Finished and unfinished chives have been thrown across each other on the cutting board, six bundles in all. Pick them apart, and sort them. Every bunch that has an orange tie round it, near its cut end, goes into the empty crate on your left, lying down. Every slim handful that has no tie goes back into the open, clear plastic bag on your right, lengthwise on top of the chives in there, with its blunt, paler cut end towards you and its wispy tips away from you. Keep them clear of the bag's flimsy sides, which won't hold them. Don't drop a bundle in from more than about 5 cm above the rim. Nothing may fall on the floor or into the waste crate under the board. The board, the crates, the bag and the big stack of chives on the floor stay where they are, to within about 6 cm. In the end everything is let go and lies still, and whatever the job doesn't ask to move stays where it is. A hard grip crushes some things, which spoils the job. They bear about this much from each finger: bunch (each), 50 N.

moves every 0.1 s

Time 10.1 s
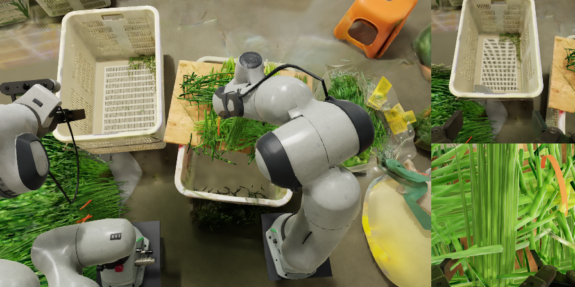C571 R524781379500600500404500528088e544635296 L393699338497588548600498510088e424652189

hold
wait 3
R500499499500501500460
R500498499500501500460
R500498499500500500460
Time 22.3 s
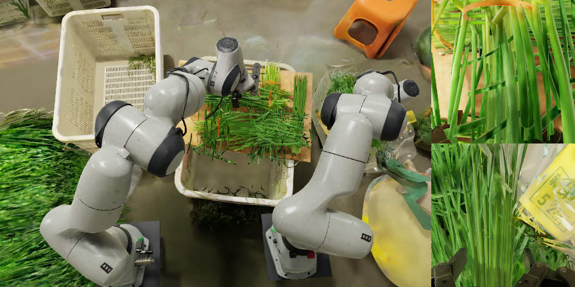C571 R671833399499599513600500508076e599693336 L523788397517598497487500401080e456665308

R500483498 L498497497500500500460
R499473498 L499498502501500500460
R499457495 L500501508503500499460
R498444493 L500502508503500499460
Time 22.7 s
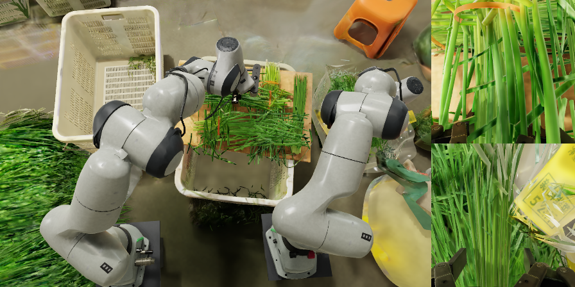C571 R673826399500599513600499507076e597688336 L523787395517598495486498401054e456664308

R497427489501499501500 L500497508503500499460
R495413486502499501500 L499492508502500500460
R494403482503499501506 L496480508
R492398480503499502506e485419461 L494467508
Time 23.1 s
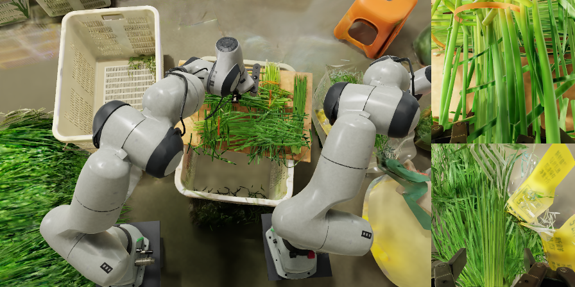C571 R674806397500599514600499507076e594674332 L523787395517598496486498401054e455664308

R491396479503499502508e484421455 L483455509502497500490
R491397480504500502500 L473445506501494500490
R492402482504501501505 L454448505500487501490
R493408485503501500500 L438454502499482501490
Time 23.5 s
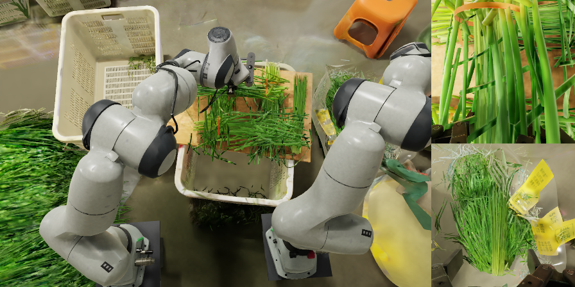C571 R674775391498598517600500509084e590653320 L518777401519598501491503400054e452659306

R494423489 L421468501498475501490
R496436492502501500500 L412480503499470501490
R498455496 L408488504499467500490
R501469498 L408491505500466500490
